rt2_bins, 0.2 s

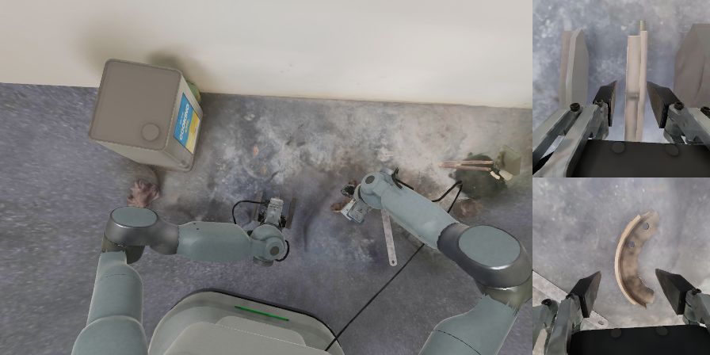R 436 -225 48, 0 1 -100, 42 91 1, 67. L 338 30 24, 34 0 -94, 0 -100 0, 34. Camera 280 39 1268, 13 3 -99, 22 -97 0

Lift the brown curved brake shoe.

0 128 128 114 128 128 128 95 128 128 131 128 128 128 168
